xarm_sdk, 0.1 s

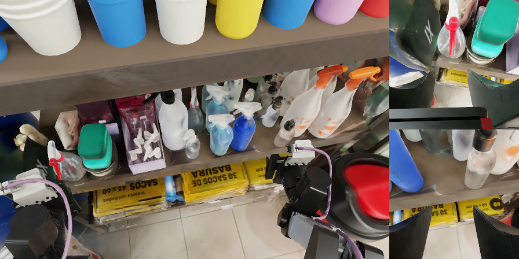R 355 -279 76, 95 11 -31, 11 -99 -1, 60. L 180 301 178, 83 43 -36, 46 -89 1, 47. Camera 20 -30 816, 49 1 -87, 6 -100 2
right.set_servo_cartesian([354.8, -278.8, 75.6, -178.9, -72.2, 5.4])
right.set_gripper_position(591)
left.set_servo_cartesian([180.2, 300.9, 178.0, 179.1, -68.7, 28.4])
left.set_gripper_position(460)

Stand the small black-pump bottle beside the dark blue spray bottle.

right.set_servo_cartesian([360.1, -288.9, 75.9, -178.8, -72.1, 7.8])
right.set_gripper_position(593)
left.set_servo_cartesian([180.3, 300.9, 178.0, 179.1, -68.7, 28.4])
left.set_gripper_position(466)
